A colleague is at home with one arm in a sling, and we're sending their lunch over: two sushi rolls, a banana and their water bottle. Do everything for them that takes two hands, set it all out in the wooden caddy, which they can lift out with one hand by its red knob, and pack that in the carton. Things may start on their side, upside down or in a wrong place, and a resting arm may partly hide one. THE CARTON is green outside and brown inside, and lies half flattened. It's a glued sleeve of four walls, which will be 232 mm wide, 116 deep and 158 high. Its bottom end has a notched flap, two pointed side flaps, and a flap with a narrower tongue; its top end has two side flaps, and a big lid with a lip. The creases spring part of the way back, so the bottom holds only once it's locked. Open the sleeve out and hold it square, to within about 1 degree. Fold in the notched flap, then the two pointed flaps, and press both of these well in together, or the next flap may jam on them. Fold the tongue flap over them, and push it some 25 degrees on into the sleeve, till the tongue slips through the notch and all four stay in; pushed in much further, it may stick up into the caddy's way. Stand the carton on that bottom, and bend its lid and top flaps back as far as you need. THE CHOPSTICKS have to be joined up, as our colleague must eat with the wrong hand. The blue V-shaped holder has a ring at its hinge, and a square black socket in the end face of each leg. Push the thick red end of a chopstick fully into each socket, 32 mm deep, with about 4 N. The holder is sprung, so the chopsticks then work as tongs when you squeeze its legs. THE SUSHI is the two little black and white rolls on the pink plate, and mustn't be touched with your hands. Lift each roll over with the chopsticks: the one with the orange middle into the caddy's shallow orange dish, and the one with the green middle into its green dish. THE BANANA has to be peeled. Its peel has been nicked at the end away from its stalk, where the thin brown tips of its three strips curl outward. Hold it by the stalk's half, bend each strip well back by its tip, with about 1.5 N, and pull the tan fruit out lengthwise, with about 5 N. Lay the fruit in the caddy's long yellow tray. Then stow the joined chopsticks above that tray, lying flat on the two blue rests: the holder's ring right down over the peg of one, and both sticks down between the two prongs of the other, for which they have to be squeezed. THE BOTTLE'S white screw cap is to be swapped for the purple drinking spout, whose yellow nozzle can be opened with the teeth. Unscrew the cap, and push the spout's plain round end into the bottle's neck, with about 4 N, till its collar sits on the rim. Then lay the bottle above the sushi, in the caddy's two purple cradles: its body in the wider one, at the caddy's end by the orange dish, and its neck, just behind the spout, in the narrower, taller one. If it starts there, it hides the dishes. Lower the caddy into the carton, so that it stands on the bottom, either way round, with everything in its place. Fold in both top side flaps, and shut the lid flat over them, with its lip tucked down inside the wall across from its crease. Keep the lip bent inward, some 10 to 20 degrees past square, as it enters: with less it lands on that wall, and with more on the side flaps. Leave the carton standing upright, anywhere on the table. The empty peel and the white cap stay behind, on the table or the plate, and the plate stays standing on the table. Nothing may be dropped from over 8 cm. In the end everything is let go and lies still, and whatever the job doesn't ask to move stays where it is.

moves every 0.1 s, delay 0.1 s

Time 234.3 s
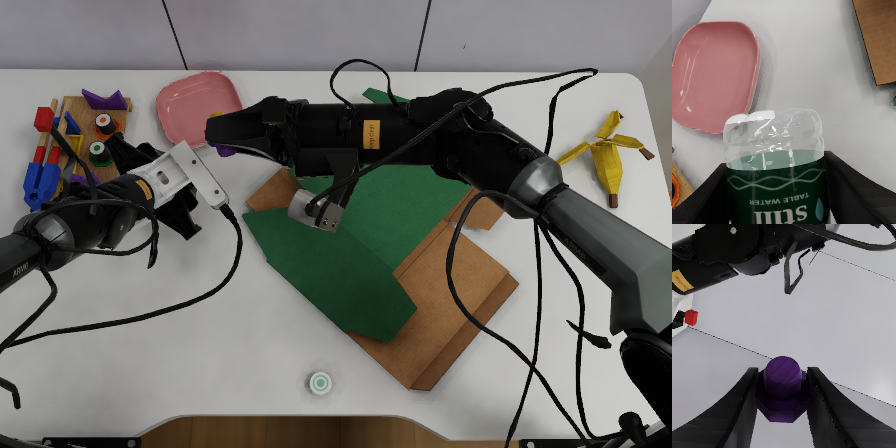C567 R474624326401510506488406469029 L447694351513579560562541433056

R497488506508497504490 L497493503505506505490
R498488503506497504490 L497494503504504503490
R500488500503498503490 L498495503503502502490
R501488499501498503490 L498496502
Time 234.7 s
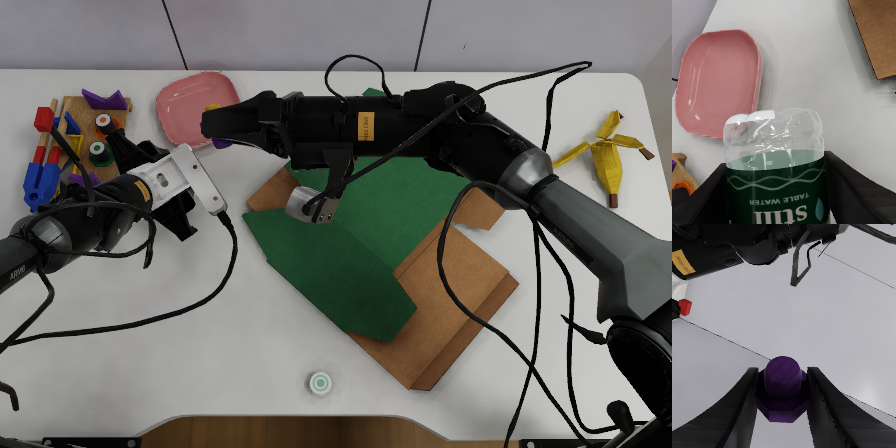C567 R473624328401509505490408462029 L446693352513578561556545431056

R501488499501498503490 L498497502
R501488498501498503490 L498497502
R501488498501498503490 L498497502
R501488498501498503490 L498497502
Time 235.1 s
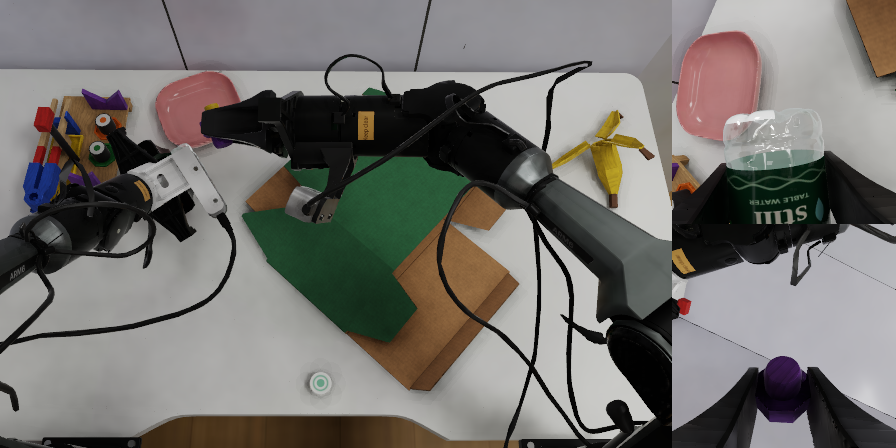C567 R473624328401509505490408462029 L446693352513578562554546430056

R501488498501498503490 L498497502
R501488498501498503490 L498497502
R501488498501498503490 L498497502
R501490499500498503490 L498497502
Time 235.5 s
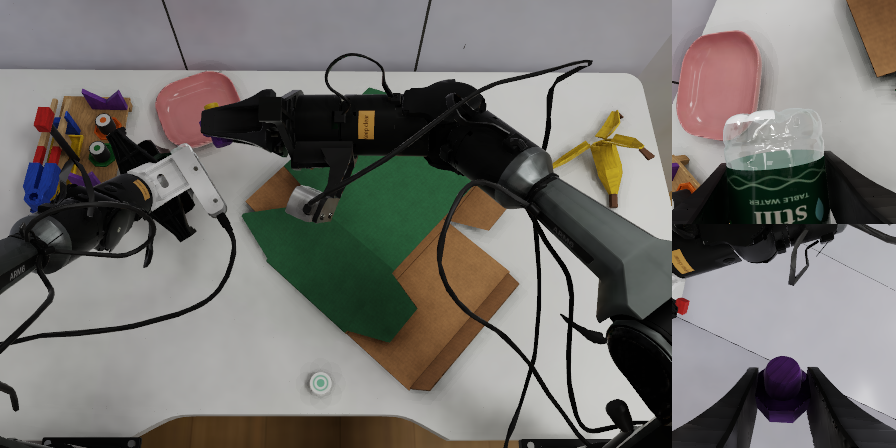C567 R473623328400508505491408461029 L446693352513578562554546430056

R501493499 L498497502
R500497500 L498497502
L498497502
L498497502
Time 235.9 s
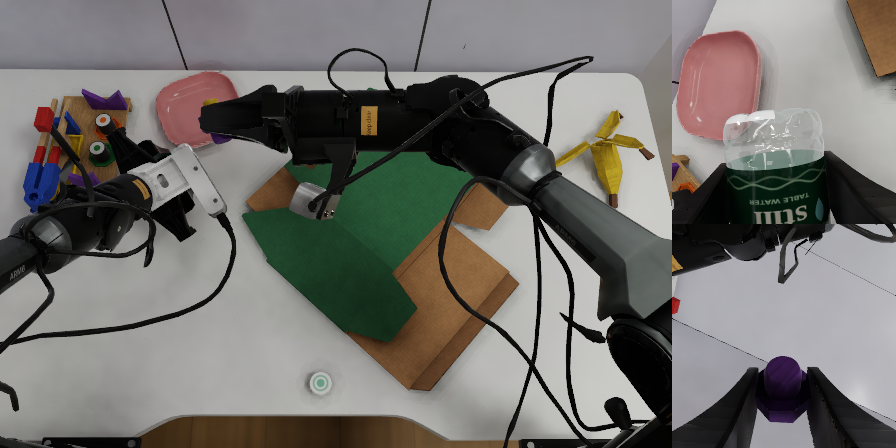C567 R473622328400506504493408461029 L446693352513578562554546430056

L497497502
L497497502
L498497502
L498497502
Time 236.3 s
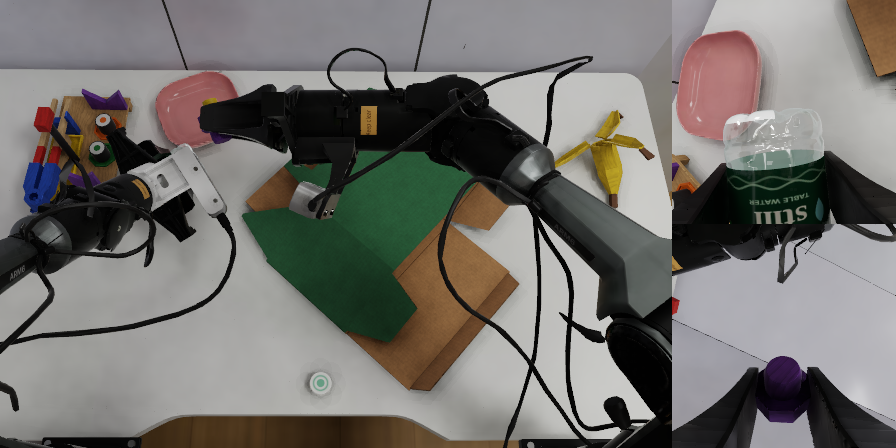C567 R473621328400506503493408461029 L446693352513578562554546430056

L498497502
L498497502
L498497502
L498497502
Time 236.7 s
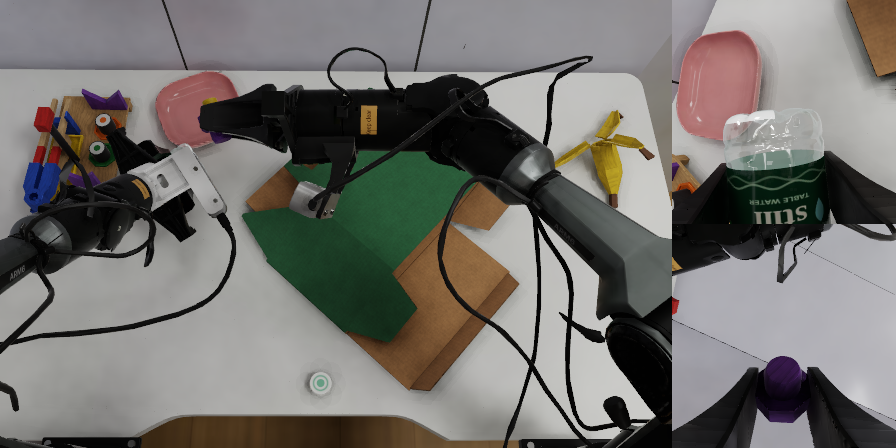C567 R473621328400506503493408461029 L446693352513578562554546430056

L498497502
L497497502
R495503508508499501490 L499493502505505503490
R489507516516498502490 L500490503509511507490
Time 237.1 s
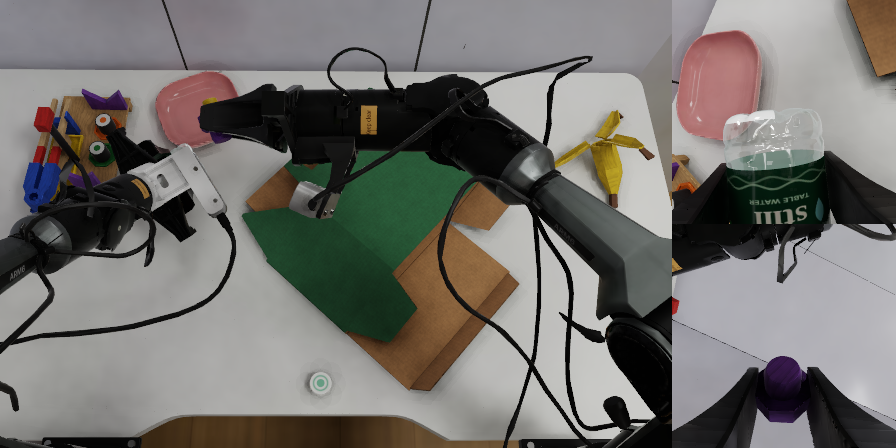C567 R473621328400506503493408461029 L446693352513578562554547430056

R484513523522497502490 L501487503511516511490
R481517525525497502490 L502485503513519513490
R478521525524497502490 L503485502513519513490
R477523524524497503490 L504486501512519512490
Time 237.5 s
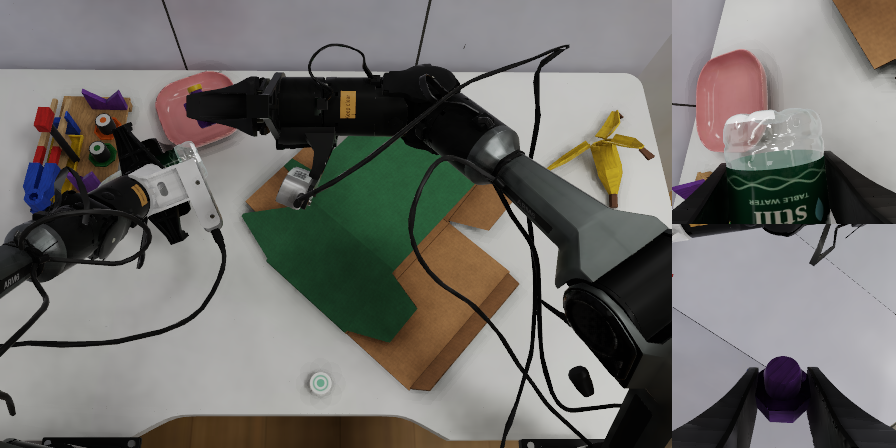C567 R467627335400503501497419442029 L447691352516573567536559428056

R483517516518497502490 L503489501509513508490
R481518513515497502490 L504490501508512507490
R478520513514497502490 L504490500508511507490
R475523515515498502490 L504490499508512508490
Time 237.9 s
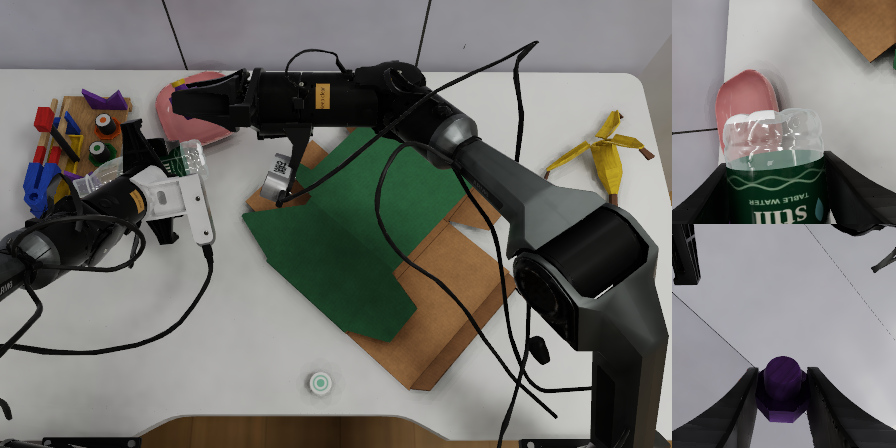C567 R461636343400500498502433426029 L448688351521568571516569429056

R482517508511498501490 L506489498510515509490
R489508501506499500490 L508488497511517510490
R495500497503499500490 L511488496512519511490
R497496496 L512488495512520512490
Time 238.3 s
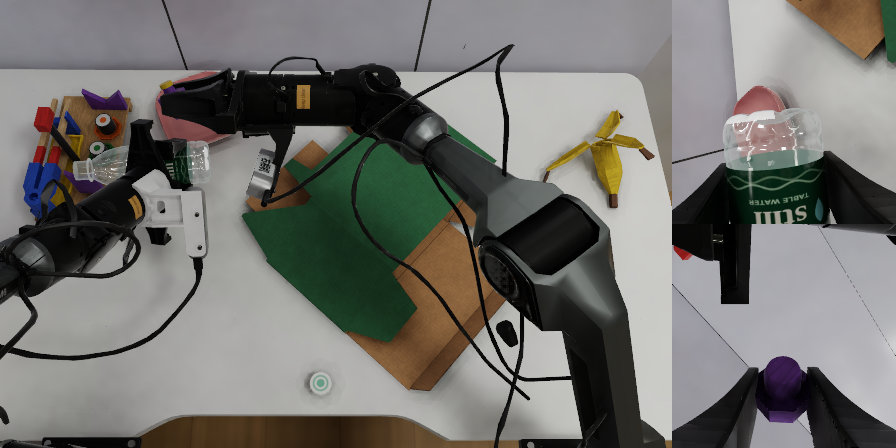C567 R457642346400500497502438422029 L450686350525564573500575434056

R497497496 L512489493513520511490
R498498496 L513489492513520511490
R498498496 L514490490512521511490
R498498496 L515490490512521511490
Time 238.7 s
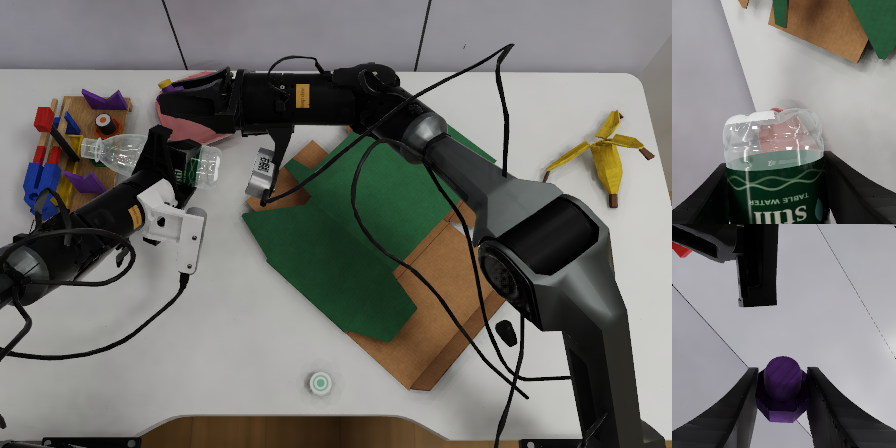C567 R456641346400500497503439421029 L454683348535557574474582449056

R498498497 L515491488512521511490
R498498497 L515492487512521510490
R498498497 L515493485512521510490
R499498497 L516494484512521510490
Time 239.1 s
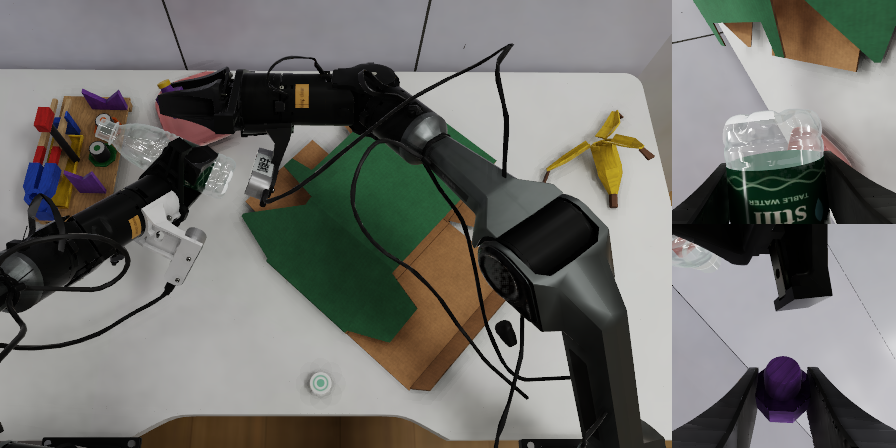C567 R456641346400500497503439421029 L458681345545553572456583466056

R499499497 L516495482512521509490
R499499498 L516495481512521509490
R499499498 L516495479511521508490
R499499498 L516496478511522508490
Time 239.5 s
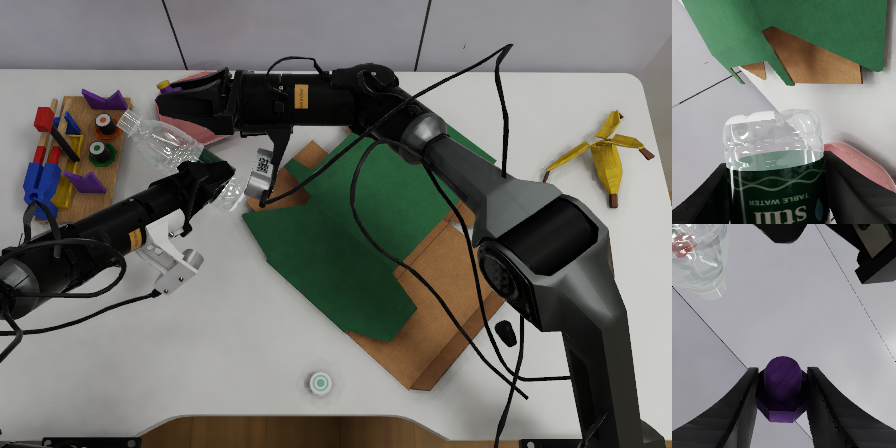C567 R456641345400500496503439421029 L463680340556550567442581488056

R499499498 L516497476511522508490
R499499498 L515498475511522508490
L514499475511521507490
L511499477509519505490
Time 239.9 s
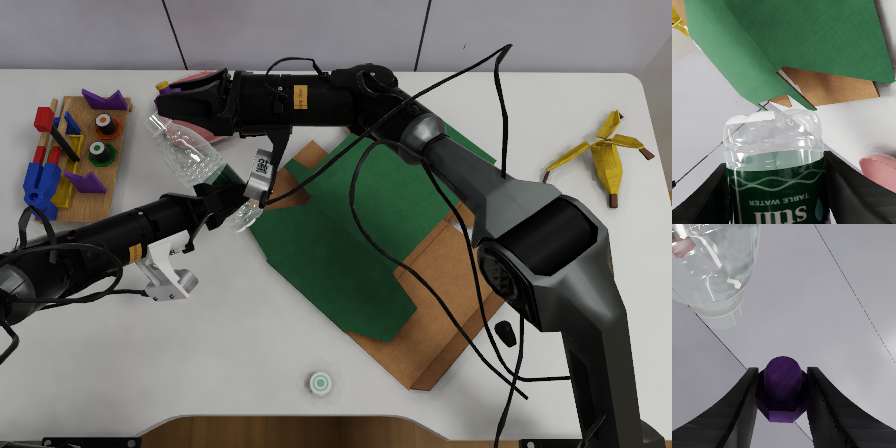C567 R456641345400500496503439421029 L468679333566548558435575513056

L509500480508516504490
L507500482506513503490
L505500485505511502490
L504500487504509502490
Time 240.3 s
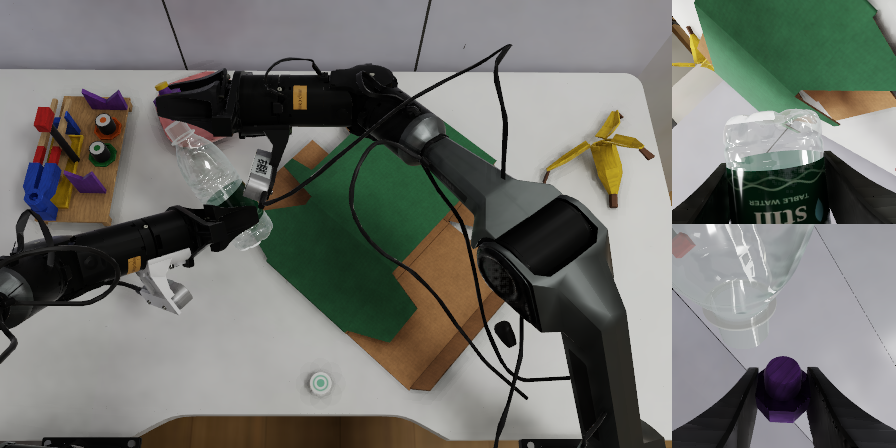C567 R456641345400500496503439421029 L471679328573546550435570530056

L503500488503508502490
L503500488503507502490
L503500488503507501490
L502500490502506501490
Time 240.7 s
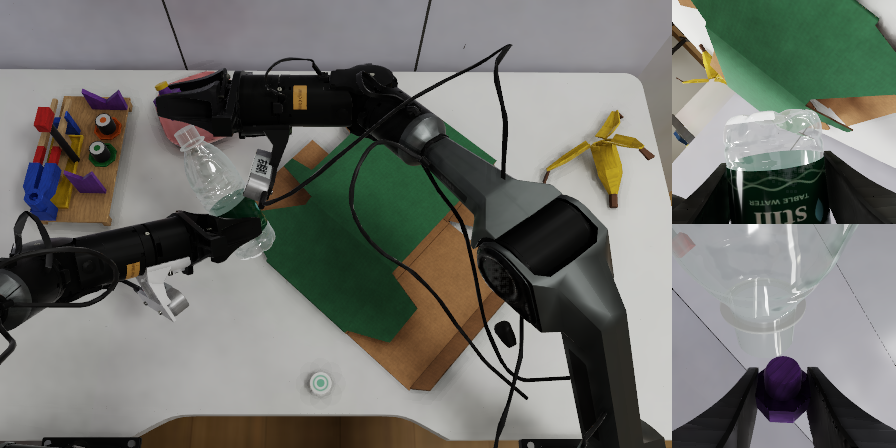C567 R456641345400500496503439421029 L472679325576546545437567539056

L501500493501504500490
L500500496
L500500497
L500500497
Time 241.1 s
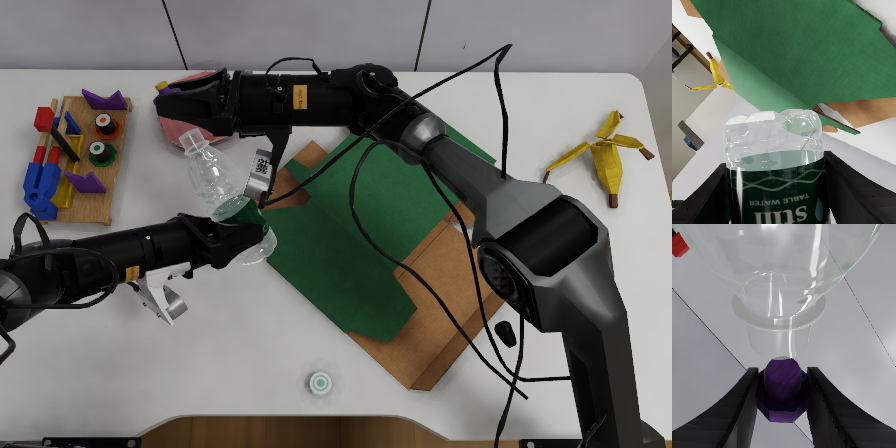C567 R456641345400499496503439421029 L472679324578545544438566542056

L500500497
L500500497
L499500497
L499500498
L500500498
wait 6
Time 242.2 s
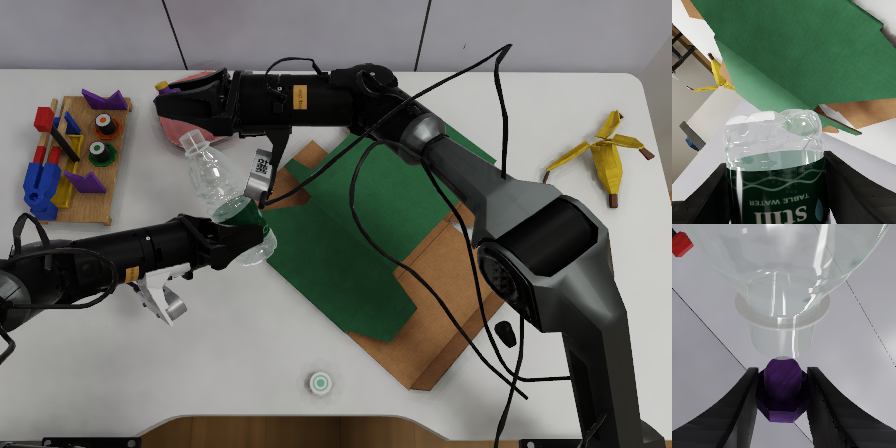C567 R456641345400500496503439420029 L472679323578545543438566542056

hold
hold
hold
R502502499
R503505497
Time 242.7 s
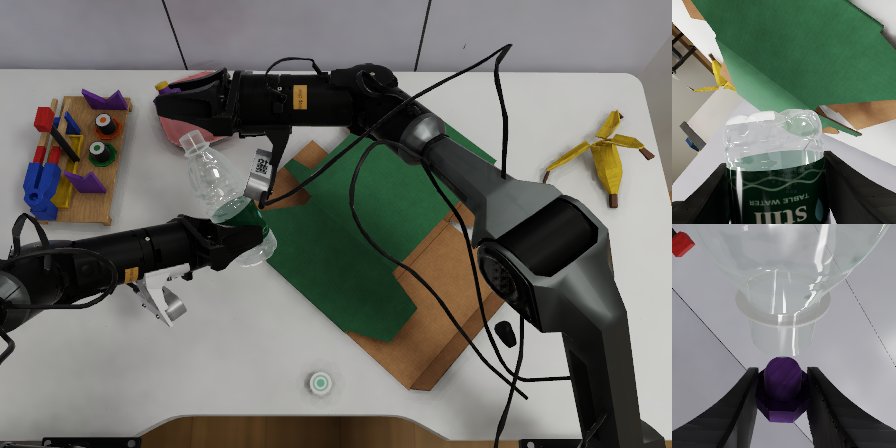C567 R456641345400500496503439420029 L472679323578545543438567542056

R503507496
R504507495
R504506495 L499498502
R504504495 L498496505501498499490
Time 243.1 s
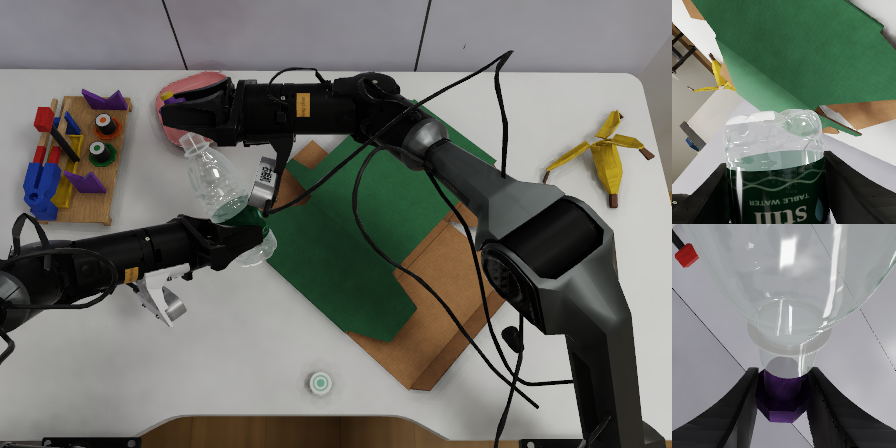C567 R457645343400502496502440420029 L472679323578545543438567542056

R504503495 L497494507
R504503494500499501490 L497492509502497499490
R504505494 L497491510502497498490
R503507493 L497489512502496498490
